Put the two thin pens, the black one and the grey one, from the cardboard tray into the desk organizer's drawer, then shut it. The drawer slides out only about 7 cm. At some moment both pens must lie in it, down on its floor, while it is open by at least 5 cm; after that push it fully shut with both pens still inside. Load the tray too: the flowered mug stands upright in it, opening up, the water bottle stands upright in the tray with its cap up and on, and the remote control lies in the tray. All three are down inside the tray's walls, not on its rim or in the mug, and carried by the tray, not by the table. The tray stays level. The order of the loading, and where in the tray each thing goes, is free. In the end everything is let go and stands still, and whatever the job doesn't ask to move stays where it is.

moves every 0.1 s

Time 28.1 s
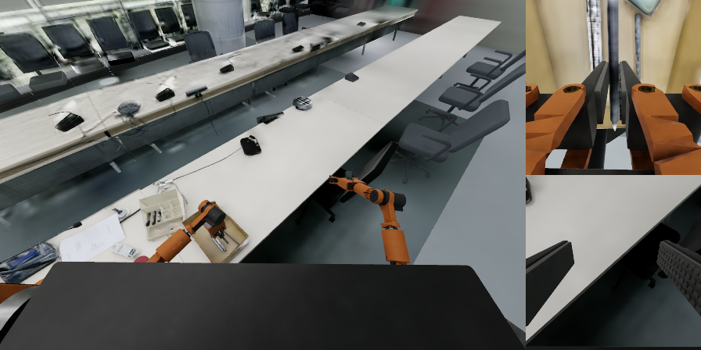C552 R602690392499565576600503498073e607649253 L447739328501600500567499574009e412650259 E500552

L475499506501491500492
L469499506500488500492
L468499507500488500492
L468499507501488500492
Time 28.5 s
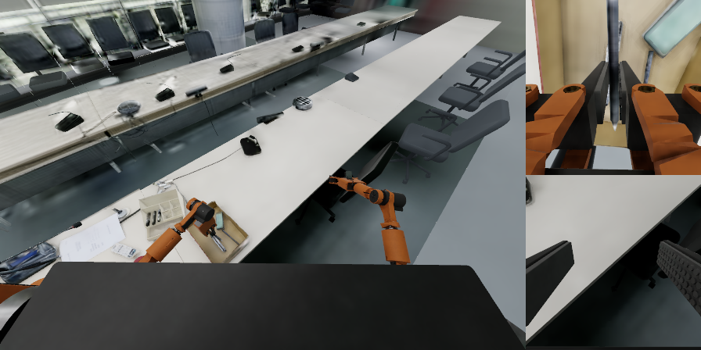C552 R602690392499565576600503498073e607649253 L434738331501600501554499584009e407650258 E500552

L468498507501488500492
L468499506501488500492
L469499507501488500492
L468498507500488500492
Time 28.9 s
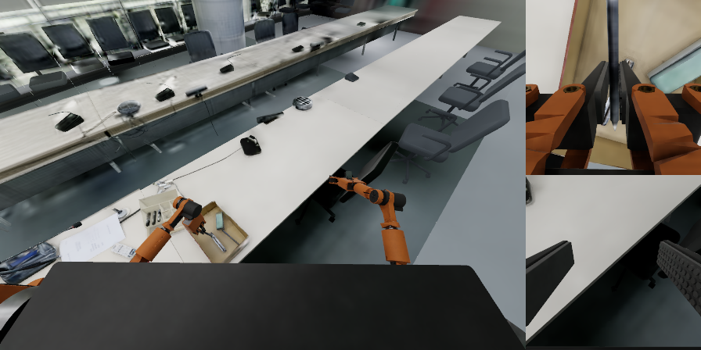C552 R602690392499565576600503498073e607649253 L420738333501600502537498593009e402650256 E500552

L468498507500488500492
L469499507501489500492
L468499507501489500492
L469499507501488500492
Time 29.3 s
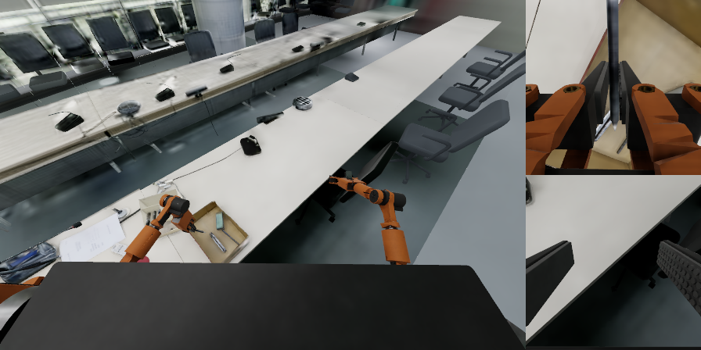C552 R602690392499565576600503498073e607649253 L407738336500600503520497598009e398649257 E500552

L469498507501488500492e497498503
L469498506500488500492
L469498507501488500492
L468499508501488500492
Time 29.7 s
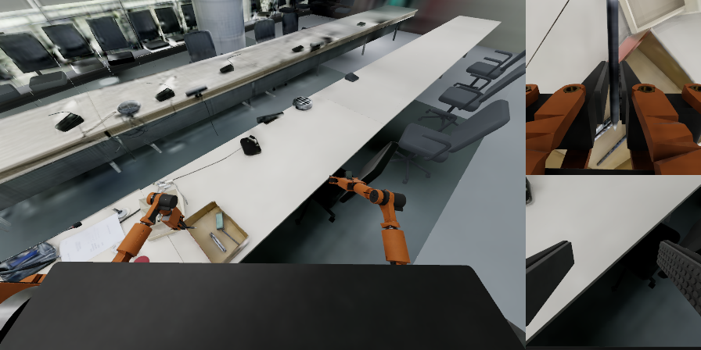C552 R602690392499565576600503498073e607649253 L393737339500600504502496600009e396648258 E500552

L468499507500488500492
L469498508501488500492
L468498508501488500492
L468498507501489500492
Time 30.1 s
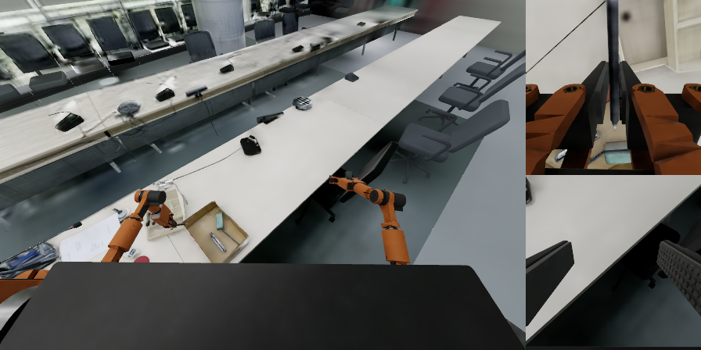C552 R602690392499565576600503498073e607649253 L379737342499600505484495599009e392646262 E500552

L468498508501488500492
L468499507501488500492
L469498508501489500492
L476503506500491500492
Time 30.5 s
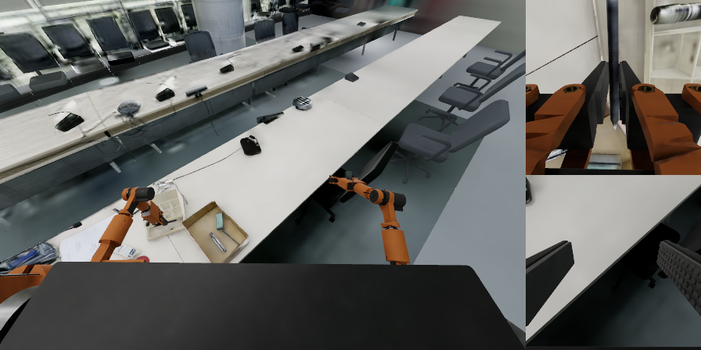C552 R602690392499565576600503498073e607649253 L366737344498600506467494594009e388643265 E500552

L484508505500494500492
L493514503501497500492
L498518501502500501492
L500524500506500503492
